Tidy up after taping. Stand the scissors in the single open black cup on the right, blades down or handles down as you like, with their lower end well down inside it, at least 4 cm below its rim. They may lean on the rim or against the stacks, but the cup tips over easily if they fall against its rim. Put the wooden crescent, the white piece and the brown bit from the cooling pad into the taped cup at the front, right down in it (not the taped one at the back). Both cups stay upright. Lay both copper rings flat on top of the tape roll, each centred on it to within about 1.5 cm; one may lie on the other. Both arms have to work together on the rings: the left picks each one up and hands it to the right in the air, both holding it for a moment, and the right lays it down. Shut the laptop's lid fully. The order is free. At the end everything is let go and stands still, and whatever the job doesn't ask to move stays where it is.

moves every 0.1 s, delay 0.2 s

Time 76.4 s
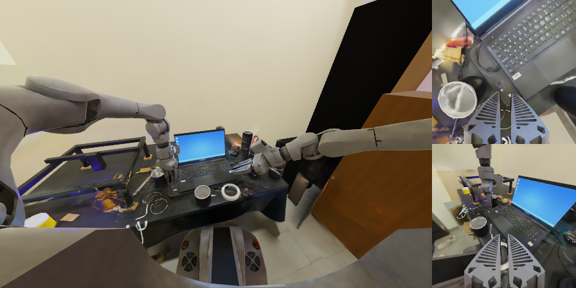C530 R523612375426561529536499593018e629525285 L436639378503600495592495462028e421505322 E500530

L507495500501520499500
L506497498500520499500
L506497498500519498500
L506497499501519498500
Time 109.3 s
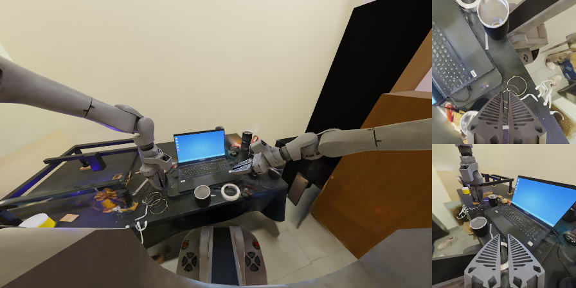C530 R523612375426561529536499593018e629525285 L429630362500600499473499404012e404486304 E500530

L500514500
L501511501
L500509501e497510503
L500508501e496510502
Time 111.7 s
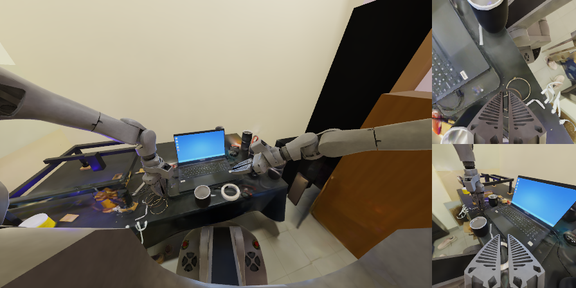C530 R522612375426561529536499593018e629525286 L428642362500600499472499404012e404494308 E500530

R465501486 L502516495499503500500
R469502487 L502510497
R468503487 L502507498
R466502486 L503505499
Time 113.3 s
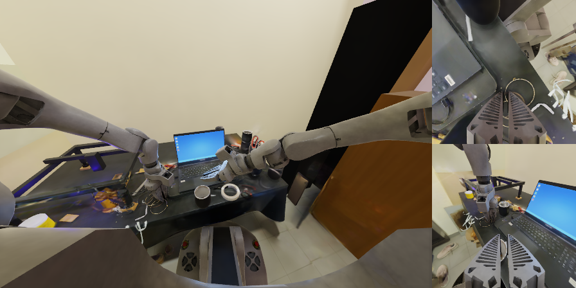C530 R485611363426561529536499593018e618525304 L428650361499600498466498406012e406499311 E500530

R494501496
R494501497
R496502498
R499502499
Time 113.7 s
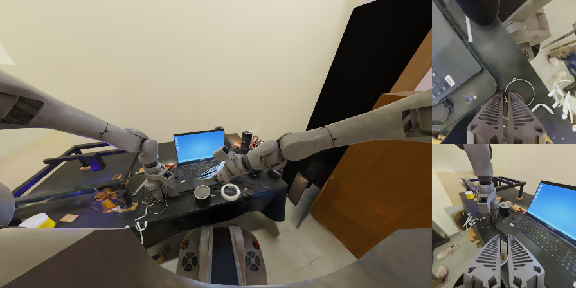C530 R482611362426561529536499593018e617526305 L428650361499600498466498406012e406499311 E500530

hold
hold
hold
L500501500
L500502500
L500502500
L500502500
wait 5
L500502501
hold
L500501500
hold
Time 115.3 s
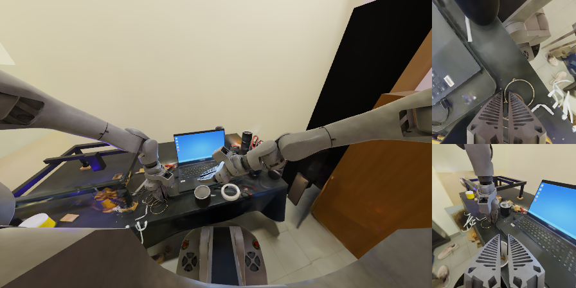C530 R482612361426561529536499593018e616526306 L428651361499600498466498406011e406499311 E500530

hold
L500499500
B499500505
hold
hold
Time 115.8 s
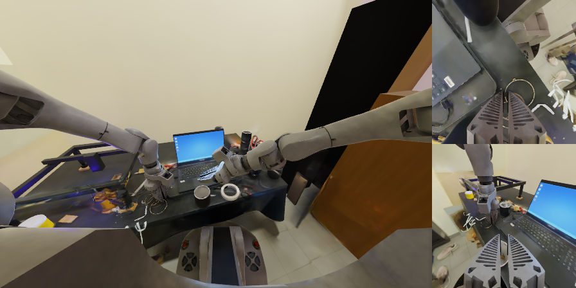C530 R481612361426561529536499593018e616526306 L428651360499600498466498406011e406499311 E500530

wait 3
L499501501
L499502501
hold
hold
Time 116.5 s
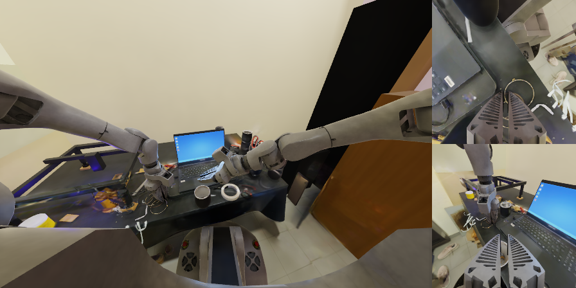C530 R482612361426561529536499593018e616526306 L428650360499600498466498406012e405499311 E500530

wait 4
L500501500500500500495
L500501500500500500495
L500501499500500500495
hold
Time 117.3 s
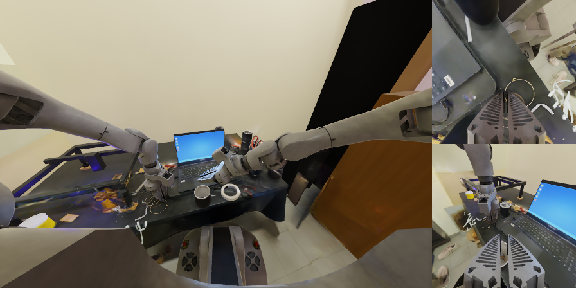C530 R482612361426561529536499593018e616526306 L428651361499600498466498406006e405499311 E500530

hold
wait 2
L499489500499500500509
L499478500
L502459501
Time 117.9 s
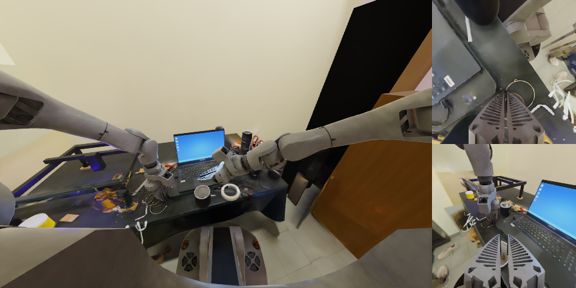C530 R482612361426561529536499593018e616526306 L428650360499600498466498406003e405498310 E500530

L503445500
L505438504e485473472
L506437506501498499500e487476473
L514456510501494500500
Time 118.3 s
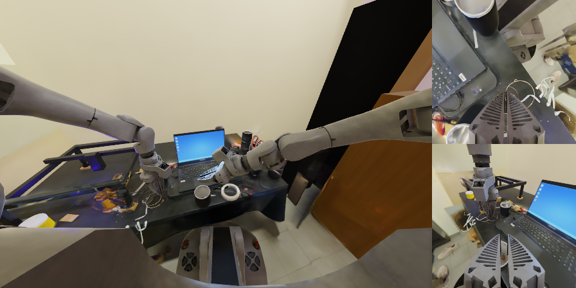C530 R482612361426561529536499593018e616526306 L428634360499600497466497406003e403490305 E500530

L526472514501490499500
L528482511500489500500
L529492510499488501500
L531500512499488501500
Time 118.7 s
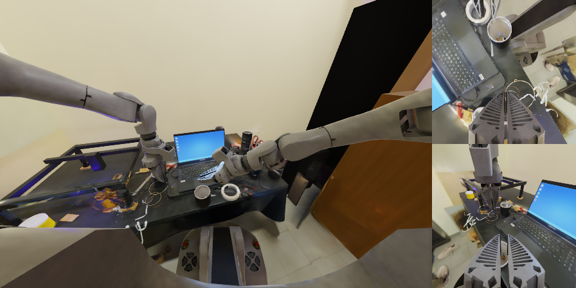C530 R482612361426561529536499593018e616526306 L435617364501600498475499403003e403483301 E500530

L531504511499487501500
L518504505499492501500
L518504505499493501500
L529502511500489500500
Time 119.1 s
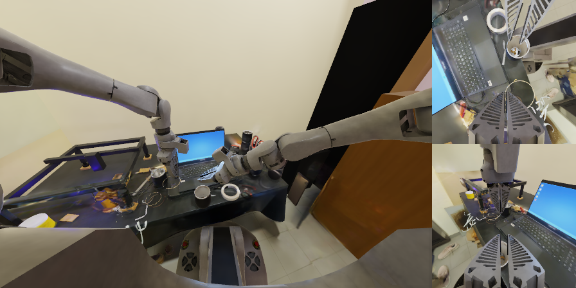C530 R482612361426561529536499593018e616526306 L447615370501600499492499400003e412483309 E500530

L532503512499487501500
L518504505499493501500
L519504506499493500500e514510512
L526502509499490500500
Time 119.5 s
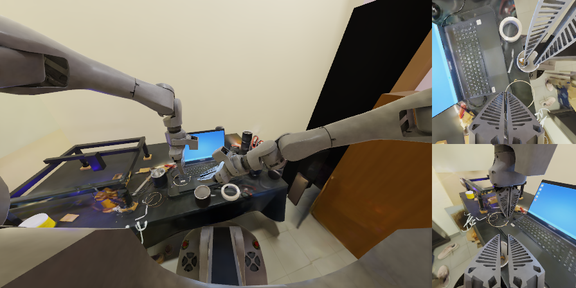C530 R482612361426561529536499593018e616526306 L458615374500600499506499400003e421484315 E500530

L524505507499490501500
L521504505499492500500
L512503502499495500500
L510503501499496500500
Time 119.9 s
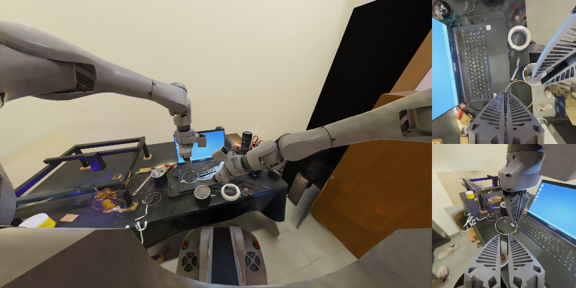C530 R482612361426561529536499593018e616526306 L466615378501600499517499402003e427487319 E500530

L512501502499496500500
L512501503499496500500
L510502502499497500500
L509502501499497500500
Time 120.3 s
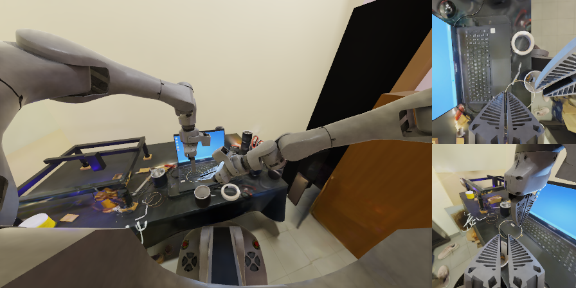C530 R482612361426561529536499593018e616526306 L471616380501600499525499403003e432489321 E500530

L508501500
L508501500500498500500
L508501500500497499500
L507501500e511497501
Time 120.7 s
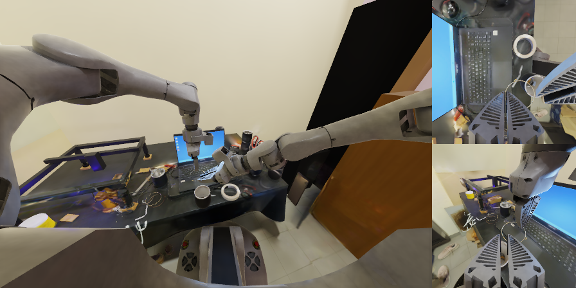C530 R482612361426561529536499593018e616526306 L474616381500600499528499404003e435490322 E500530

L504501499e510496501
L506496504
L504498501
L504499500
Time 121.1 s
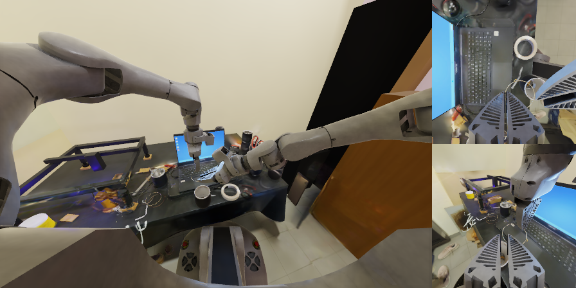C530 R482612361426561529536499593018e616526306 L475617381500600498531498405003e437490323 E500530

L504499500
L504499500
L504500500
L503500500
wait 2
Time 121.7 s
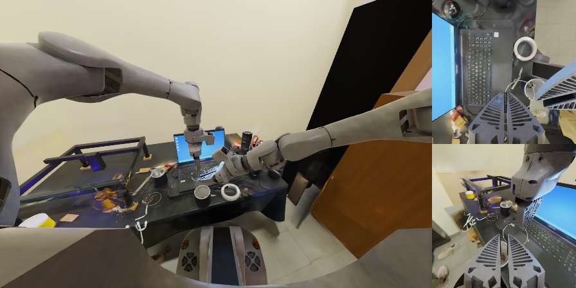C530 R482612361426561529536499593018e616526306 L475616381501600499531498405003e437489323 E500530

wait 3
R494503501
R489506503499500499500
R487507502
R490507501
R494504499
